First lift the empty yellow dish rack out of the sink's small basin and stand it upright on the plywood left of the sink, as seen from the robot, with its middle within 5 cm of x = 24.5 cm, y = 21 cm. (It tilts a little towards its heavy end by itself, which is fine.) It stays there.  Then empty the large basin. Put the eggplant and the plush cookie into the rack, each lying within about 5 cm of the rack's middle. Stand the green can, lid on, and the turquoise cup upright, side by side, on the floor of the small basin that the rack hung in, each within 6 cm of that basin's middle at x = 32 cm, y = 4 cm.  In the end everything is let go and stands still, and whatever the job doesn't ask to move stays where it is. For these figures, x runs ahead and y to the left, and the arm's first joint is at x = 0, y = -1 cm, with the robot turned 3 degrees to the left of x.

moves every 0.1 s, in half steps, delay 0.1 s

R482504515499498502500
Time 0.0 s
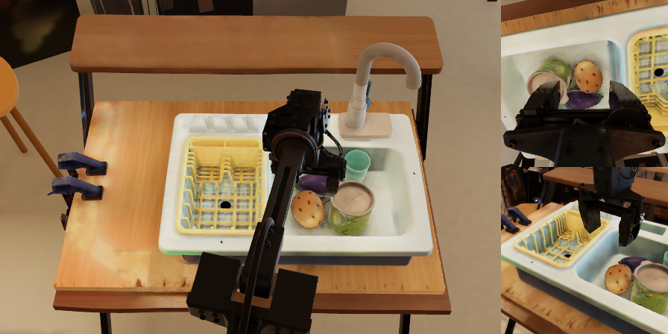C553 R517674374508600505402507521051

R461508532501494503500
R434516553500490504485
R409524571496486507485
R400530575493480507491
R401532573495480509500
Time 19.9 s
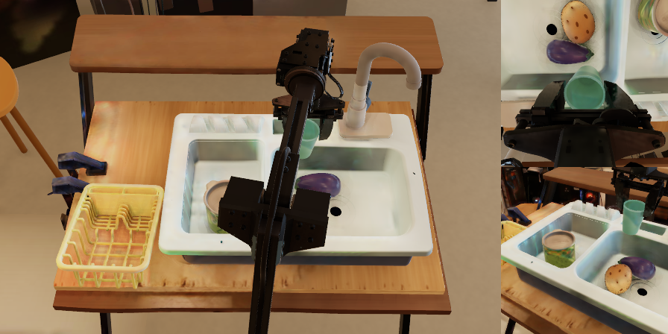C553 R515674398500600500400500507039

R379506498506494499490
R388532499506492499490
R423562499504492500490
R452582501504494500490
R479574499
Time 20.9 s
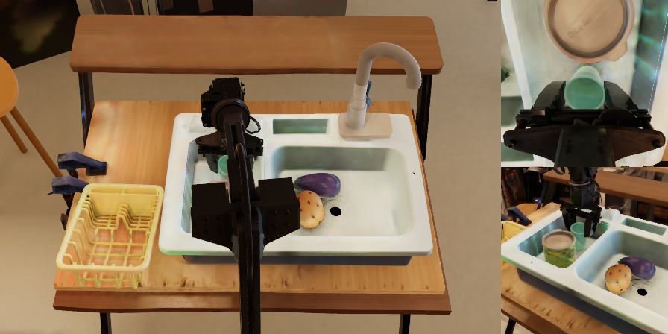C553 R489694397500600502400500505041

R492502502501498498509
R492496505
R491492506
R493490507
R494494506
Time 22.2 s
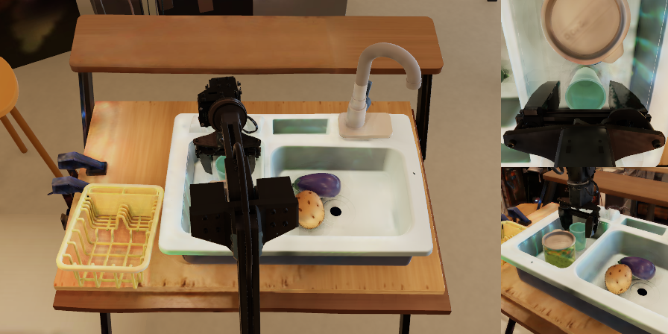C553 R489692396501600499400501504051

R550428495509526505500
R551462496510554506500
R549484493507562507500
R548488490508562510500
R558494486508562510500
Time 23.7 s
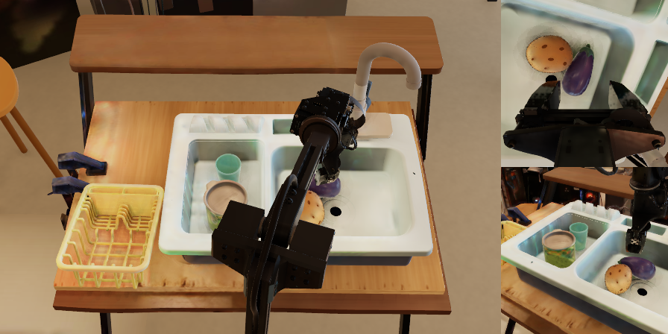C553 R525684392499597523479477595051

R523566498496506502500
R504544498
R501518494
R503506495
R503504495
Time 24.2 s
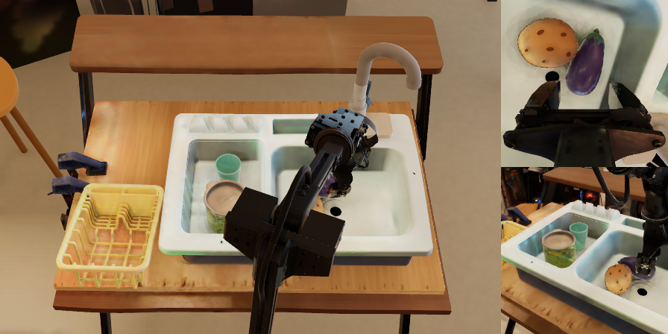C553 R530693393500597523483478596051

R501504494
R503504495
R505502496
hold
R504502498
hold
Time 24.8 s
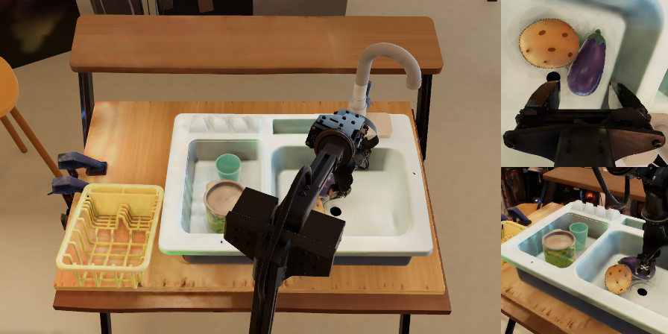C553 R530694392499597522483478596051

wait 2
R495514504
R489528507
R490534508
R490534508
R494528506
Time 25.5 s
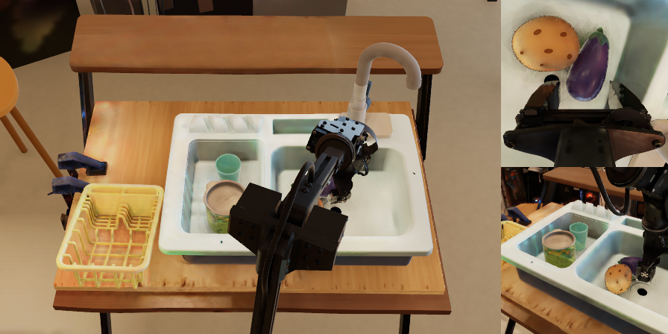C553 R530698393500597523484477596051

R492522505
R491512504499500502472
R492504502499500502472
R492502502497498501483
R492502502497498501484
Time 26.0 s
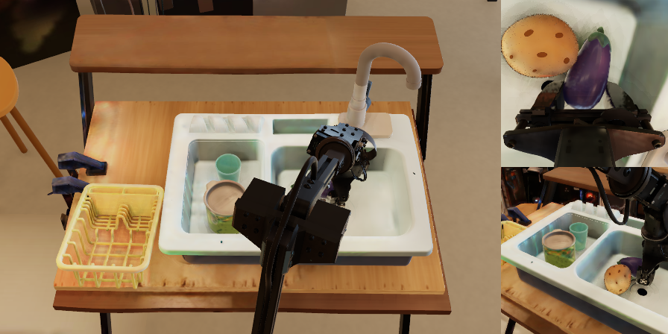C553 R531702394499597523485478596039

R493500503500498500485
R495500504500498500485
R494502501
R494500501
R496500502
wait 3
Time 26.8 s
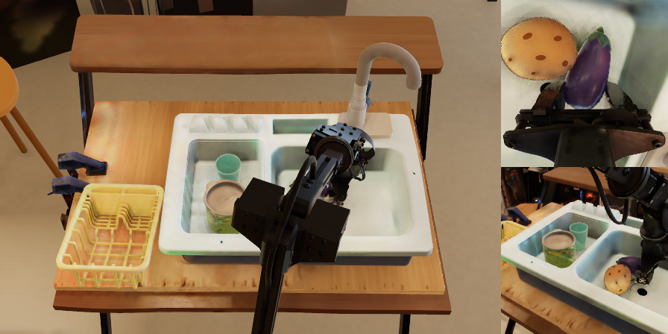C553 R530702394499597523485478596039

R500476496
R502450489
R503414483
R508386484507502497490
R484392483508502495490
R455420477505502496490
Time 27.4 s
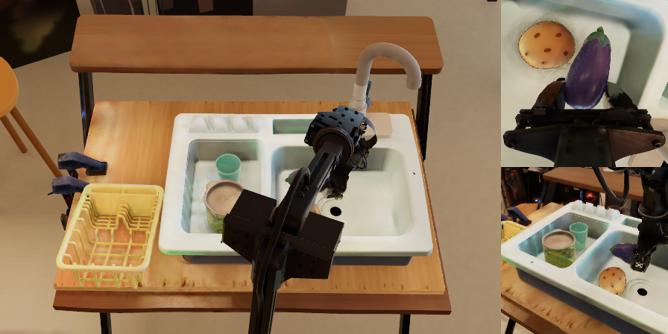C553 R528690390496598518485482597039

R429452478500498496490
R410468478498496496490
R398482470492496498490
R390486470492494498490
R381486469495494497490
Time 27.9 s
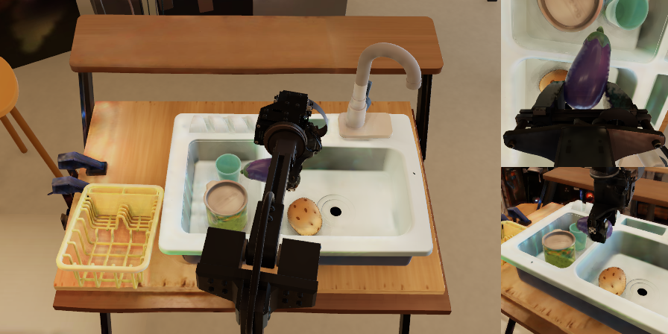C553 R508681385499599514487485598039

R374486465495494497490
R374486465494492499490
R374486465492492498490
R374490467492494498490
R374494472491492499490
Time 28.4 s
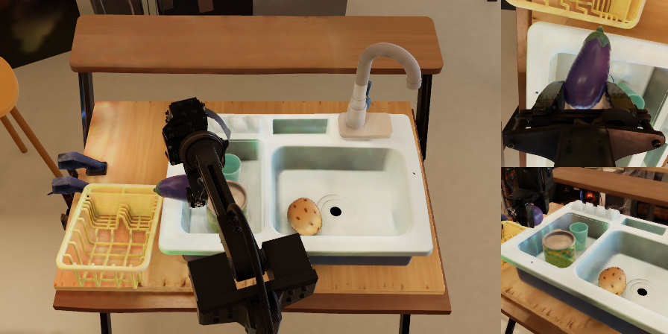C553 R476679376500600507486493599038

R385528476494492499490
R400562479494496499490
R436590486
R468608492
R494596494
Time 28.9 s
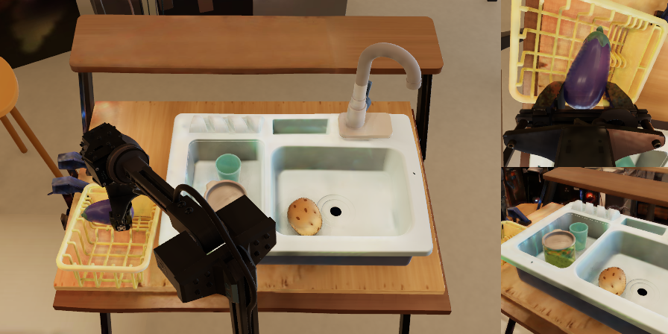C553 R452691373500600504482496598038

R504576493
R504544498
R506526499
R506512499500500500514
R504504500500500500508
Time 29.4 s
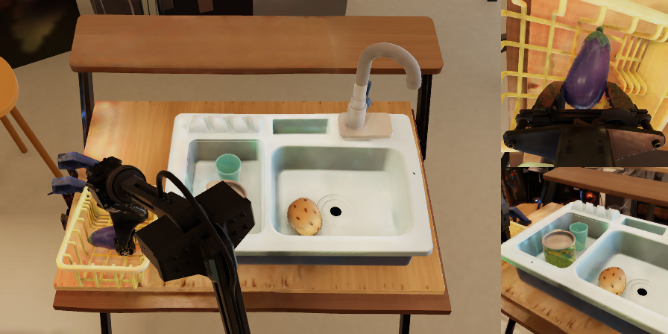C553 R451705372501600502482498598040

hold
hold
hold
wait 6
R500474500
R500446500
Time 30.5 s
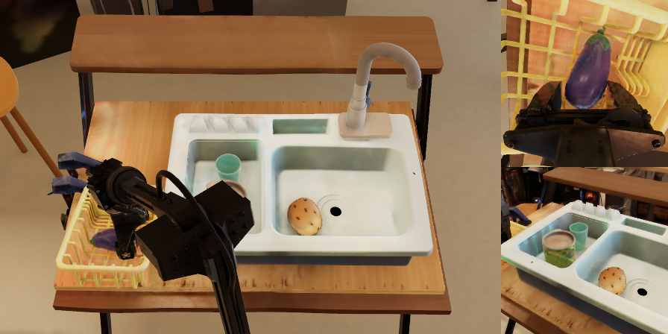C553 R452706372501600501482499598046

R508414502
R511384509505502503500
R530404516507486507500
R552436518507468507500
R562464517504460505505
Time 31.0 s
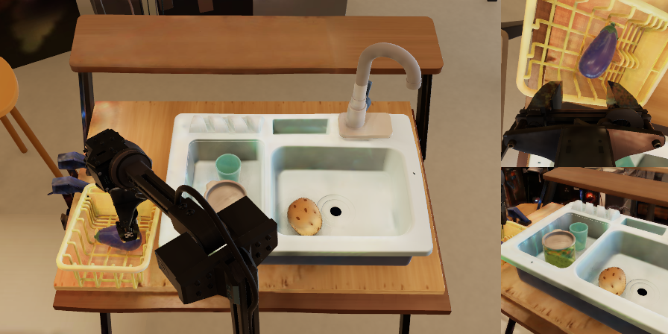C553 R456689371502600501471500596046

R562474514504450505505
R569484510502446504500
R581488510501444503500
R593490513501442503500
R600490512501440506500
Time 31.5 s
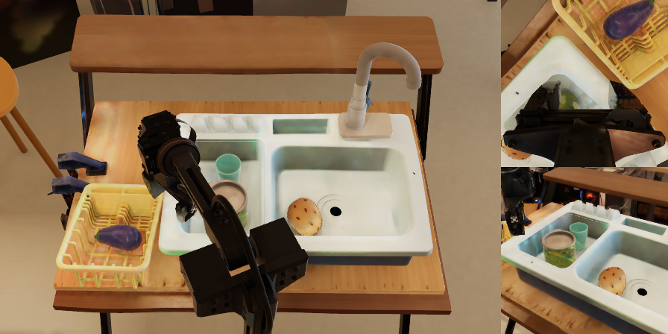C553 R472685375499600503425497566050

R605492513501440506500
R605492513502440504500
R601492511501440503500
R601492511502440504500
R585494510502446504500
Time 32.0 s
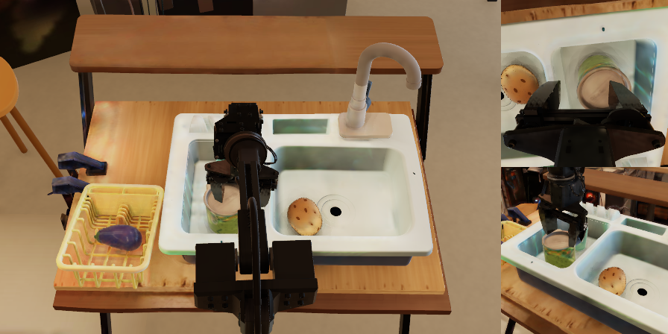C553 R496684376496600500400496506050

R570494512502450504500
R553498509502448504500
R546502509502450504500
R558522510501468503500
R571542511500484500500
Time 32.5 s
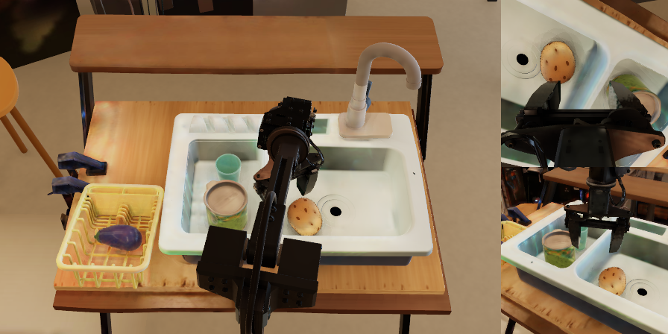C553 R510684377494600498410493456050

R552554506
R527558502
R506534501
R502514497
R503502499
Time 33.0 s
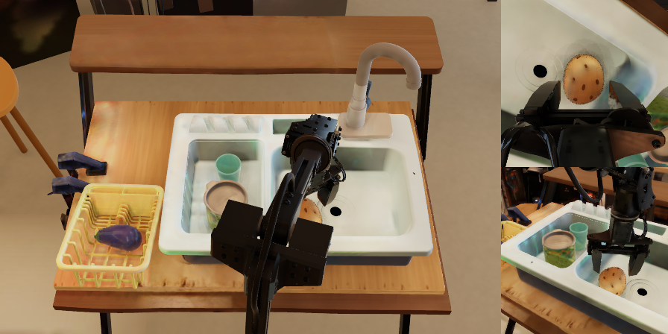C553 R518694378494600498412494452050

R504500500
R504500500
R504500500
R504500500
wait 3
R498514499
R497530498
R496536495
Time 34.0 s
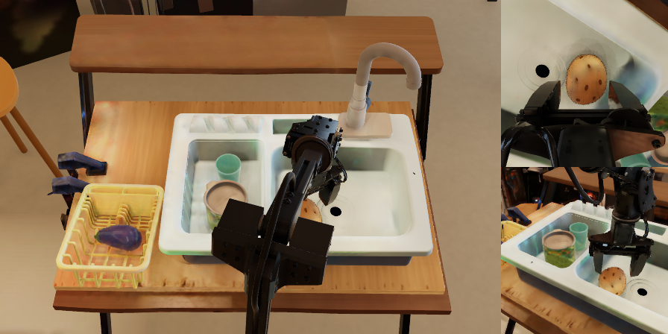C553 R518696379494600499412495453050

R496534495
R496526495
R496522495
R497512498499500502478
R497506498499500502478
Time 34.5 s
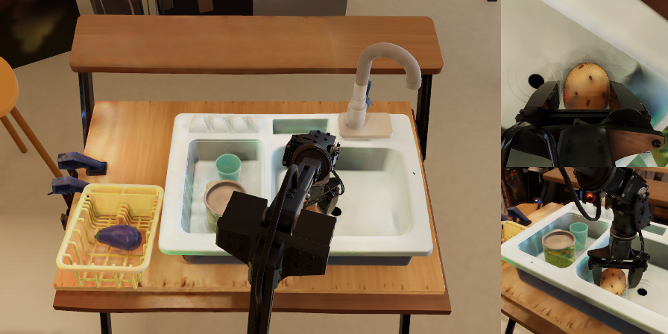C553 R518702378494600499412495453046

R497502498499500502487
R497502498499500502491
R497502498499500502491
R497502498499500502491
hold
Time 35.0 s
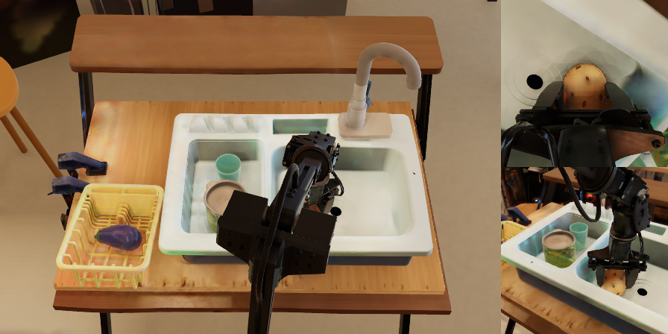C553 R518702378494600499412494453038

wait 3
R502474501
R503450502
R495412504
R490384508507502497490
R456384503510510495490
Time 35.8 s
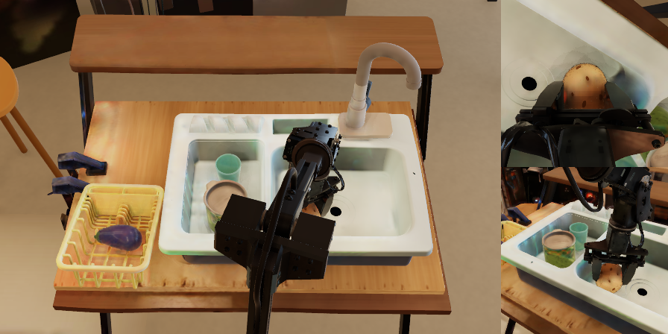C553 R517695376491599492412488454038

R422400494509518494490
R386434486507516493490
R372460482509518494490
R369474476508516495490
R368484470505516496490
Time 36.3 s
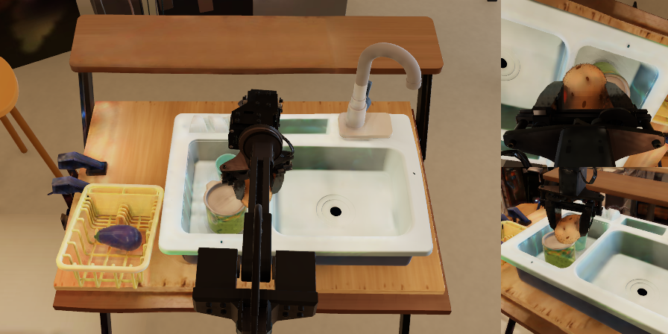C553 R495678374494600498403494476038

R369484469504516493490
R367486468503514495490
R365490468505516496490
R368496470505518496490
R379528475505514496490
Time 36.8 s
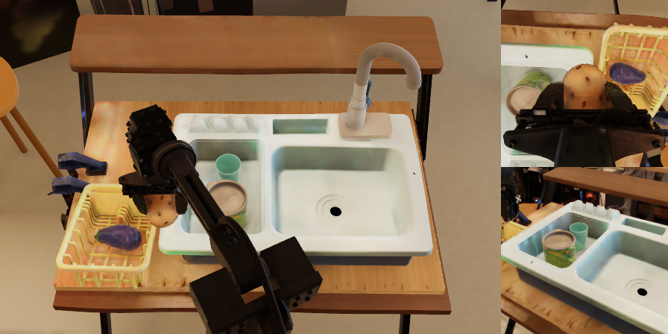C553 R464676366498600500400498500038

R393560476504508498490
R431588483
R462606486
R489592491
R497574493
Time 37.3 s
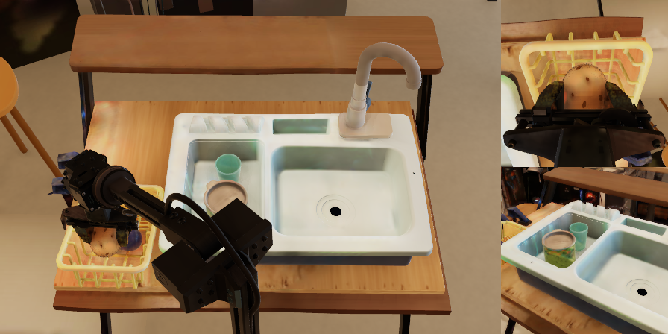C553 R446694364497600503400497508038

R496542495
R498526496
R497512498501498498514
R497504498501498498514
R498504496501498498510
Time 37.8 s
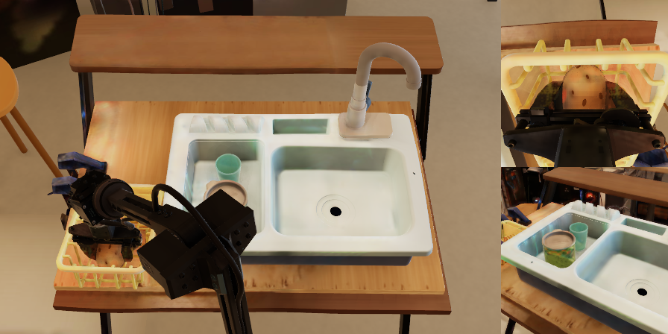C553 R445703364498600502400498507045

R497500498
R496498500
R497498498
R497498498
hold
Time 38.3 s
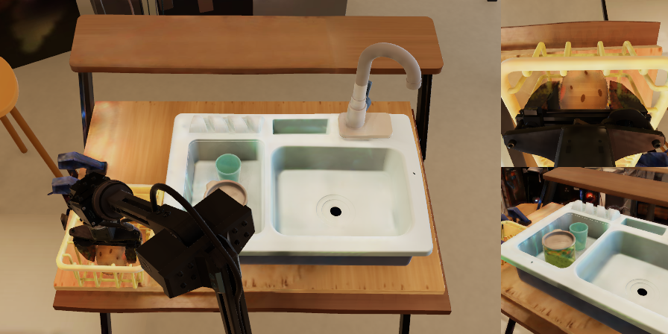C553 R445703364499600502400499507051

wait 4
R497488501
R500480500
R499468502
R499458502
R500428504
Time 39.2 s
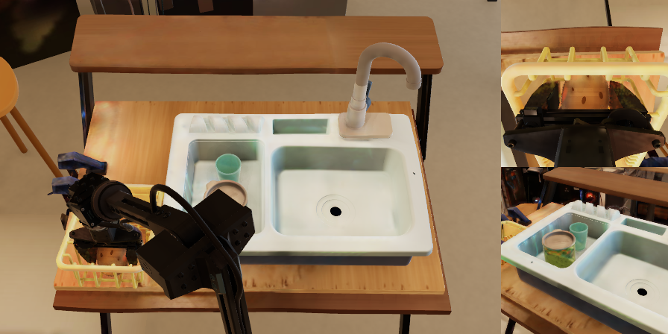C553 R446702362501600500400501506051

R500402507
R530404521504500505500
R558416531504500505500
R585434538502504504500
R598450544502508504500
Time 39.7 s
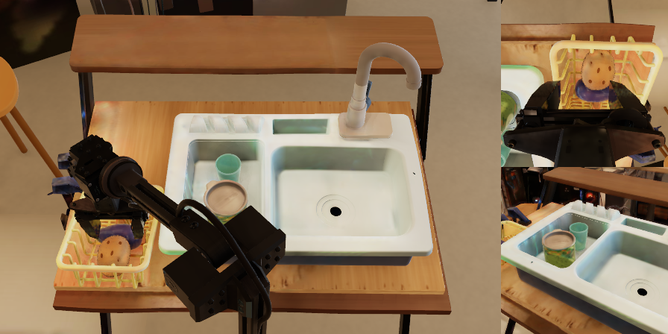C553 R453684364502600500400502503051

R581462536502508504500
R565470528503508502500
R534480517
R515486509
R506490506
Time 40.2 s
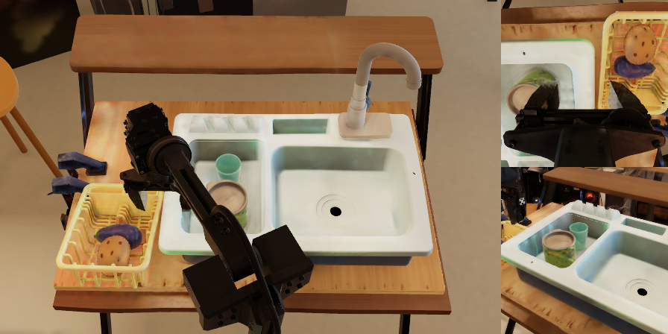C553 R468679370501600500400501506051

R507490504
R504490505
R502492504
R503496502
hold
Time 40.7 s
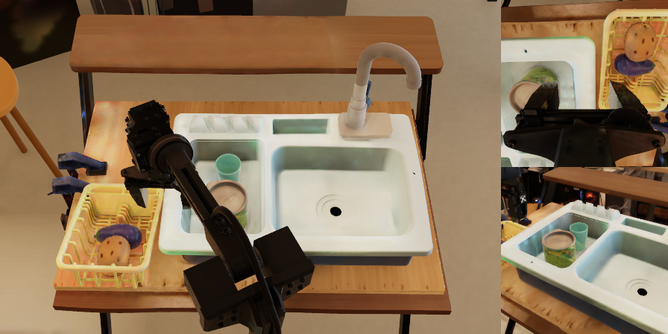C553 R468678370501600501400500506051

hold
hold
hold
hold
hold
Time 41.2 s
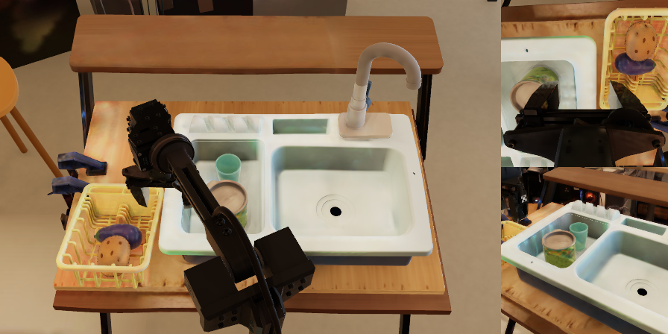C553 R468677371501600501400500506051

hold
hold
hold
hold
hold
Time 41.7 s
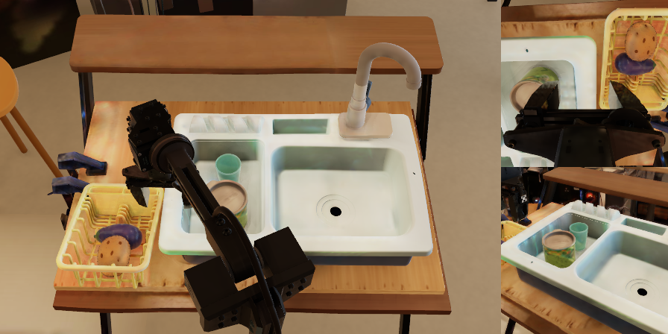C553 R468677371501600501400500506051

hold
hold
hold
hold
hold
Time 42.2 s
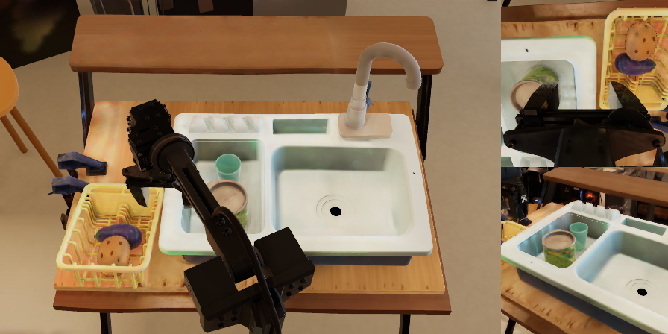C553 R468677371501600501400500506051

done
